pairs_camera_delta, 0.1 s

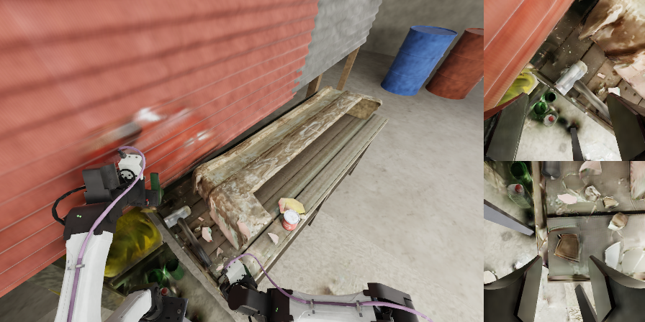R -29 439 699, -55 1 83, 73 -48 49, 52. L -314 100 660, 8 -23 97, 99 8 -6, 87. Camera 869, 1 -70 -71

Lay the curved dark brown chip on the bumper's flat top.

R: position x=-13 y=+6 z=+24 rotation rx=-1.3 ry=-1.1 rz=-0.1 grip=-1 | L: position x=+0 y=+0 z=+0
